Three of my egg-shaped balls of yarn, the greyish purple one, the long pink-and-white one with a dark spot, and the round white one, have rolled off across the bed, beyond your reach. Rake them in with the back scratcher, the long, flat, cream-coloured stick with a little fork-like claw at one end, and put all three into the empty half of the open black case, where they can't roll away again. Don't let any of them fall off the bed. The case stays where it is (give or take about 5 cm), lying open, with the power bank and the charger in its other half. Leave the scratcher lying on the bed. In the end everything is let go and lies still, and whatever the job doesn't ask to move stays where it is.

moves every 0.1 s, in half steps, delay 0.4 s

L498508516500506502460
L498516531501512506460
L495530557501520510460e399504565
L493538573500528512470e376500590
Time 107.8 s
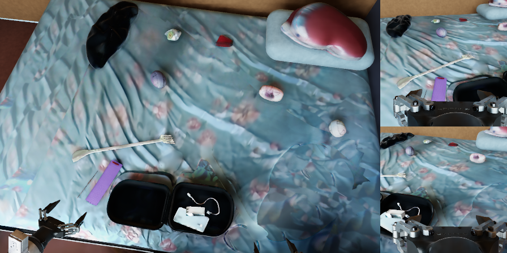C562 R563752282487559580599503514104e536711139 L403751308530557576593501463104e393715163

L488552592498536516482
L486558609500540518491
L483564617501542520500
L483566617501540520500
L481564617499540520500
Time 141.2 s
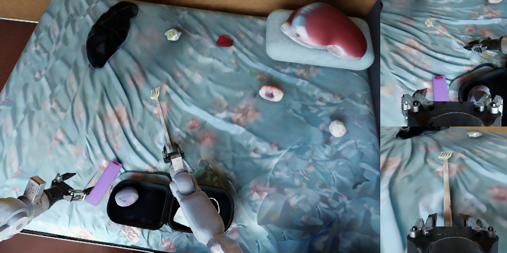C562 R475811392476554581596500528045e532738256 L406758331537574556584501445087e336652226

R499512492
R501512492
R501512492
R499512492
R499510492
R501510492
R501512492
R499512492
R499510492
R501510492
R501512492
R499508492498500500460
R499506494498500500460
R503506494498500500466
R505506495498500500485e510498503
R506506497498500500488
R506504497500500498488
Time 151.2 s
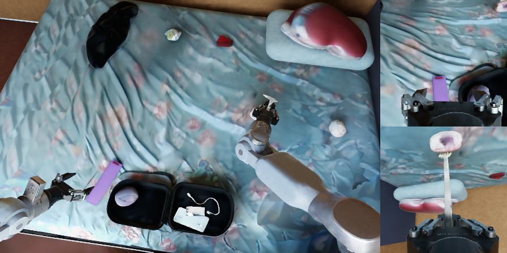C562 R576736402539541583411495545013e590664271 L406758331537574556584501445087e336652226

R444502396
R444504394e527514462
R446506394e526524464
R446510392
R444508394
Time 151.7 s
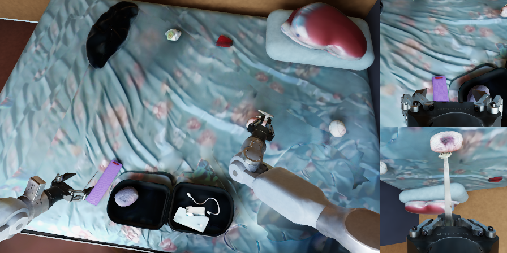C562 R570735384540541582411495546013e595663265 L406758331537574556584501445087e336652226

R449508400
R454512405e512534480
R465510428e510538481
R473510449
R485502478
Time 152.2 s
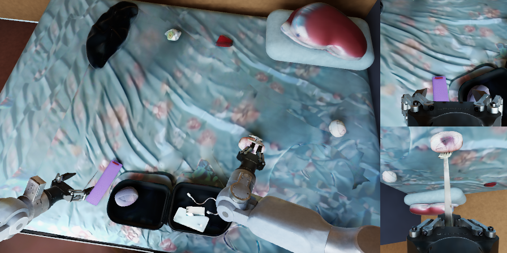C562 R559735358540540582411495545013e600666258 L406758331537574556584501445087e336652226

R493502493
hold
hold
R501482504
R503464510
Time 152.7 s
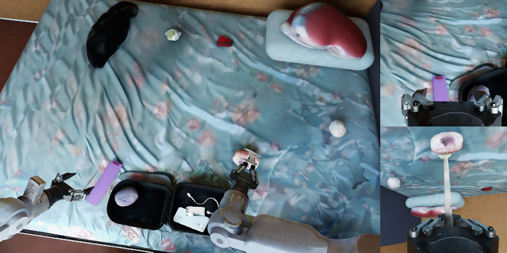C562 R553737345539541582411495545013e602670255 L406758331537574556584501445087e336652226

R509426521
R515404526
R539392539502502500490e523468457
R562398547502504500490e524474451
R597426552502508500490
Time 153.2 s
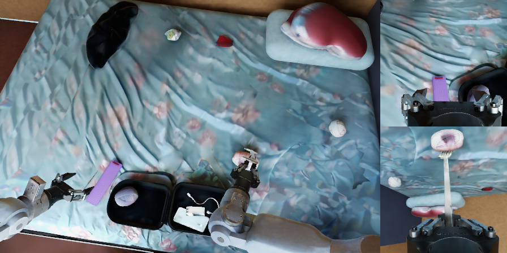C562 R553733346539543582411495545013e603668254 L406758331537574556584501445087e336652226

R620452555500512500490
R636476555498514500490
R638480557500514500490
R644492554498514500490
R642496555498514500490
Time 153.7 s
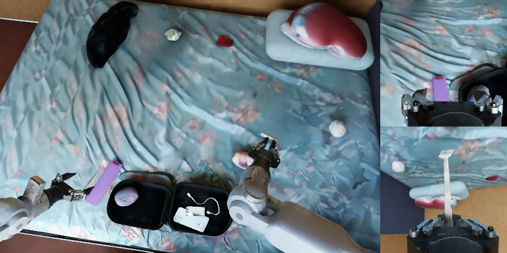C562 R568713355541543580412496547013e608661243 L406758331537574556584501445087e336652226

R644498552498514500490e501516496
R644500552498514500490e499520506
R645508550498514500490
R642510553498514500490
R640510551498514500490
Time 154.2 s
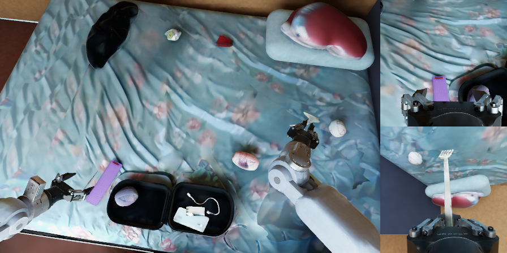C562 R600711369548545575417497555013e610660237 L406758331537574556584501445087e336652226

R639512549498514500490
R622512539498512500490
R605512533498512500490
R577510522498508500490e482518535
R556508515498506500490e487518526
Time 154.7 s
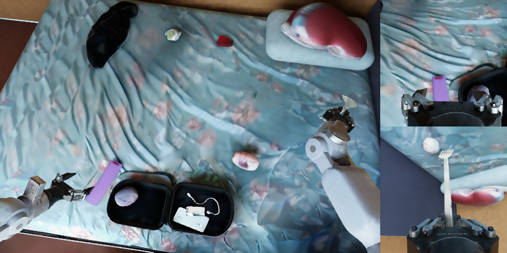C562 R633714382555547569423497563013e608663243 L406758331537574556584501445087e336652226

R531504506
R511500505
hold
hold
hold
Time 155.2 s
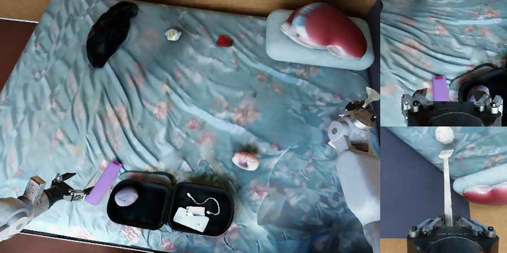C562 R653716389559548564427498568013e604665251 L406758331537574556584501445087e336652226

hold
hold
hold
hold
R505516509
R512534517
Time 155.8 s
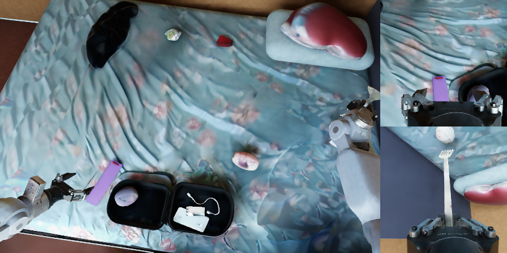C562 R654716389559548564427498569013e604666252 L406758331537574556584501445087e336652226

R523562525
R536580530
R538574527494504503490
R541554521491504505490
R527512505489504509490
R512492484487504510490
R483480464491502507490
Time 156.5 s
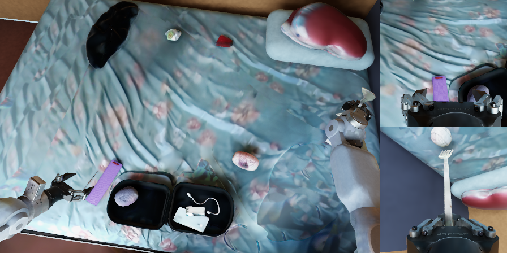C562 R656729396558549565426498567013e599670259 L406758331537574556584501445087e336652226

R457484447495502505490
R435494436
R418496440
R429498453502494502490e534508435
R447498466e521512455
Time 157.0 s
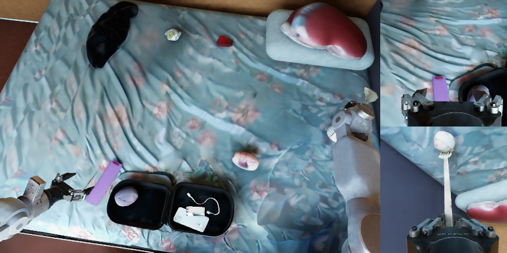C562 R658732393556559558429500570013e596670263 L406758331537574556584501445087e336652226

R472500483
R489500495
hold
hold
hold
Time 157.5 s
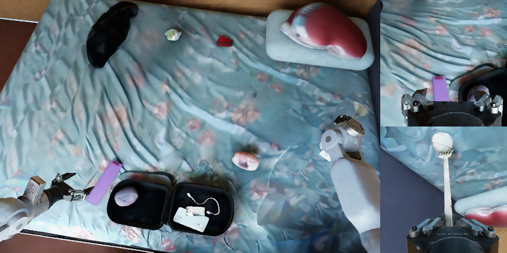C562 R645731380555560559427499569013e606670247 L406758331537574556584501445087e336652226

R513504492
R527510487498502502490
R502508466
R469502447
R431502432
R414500424
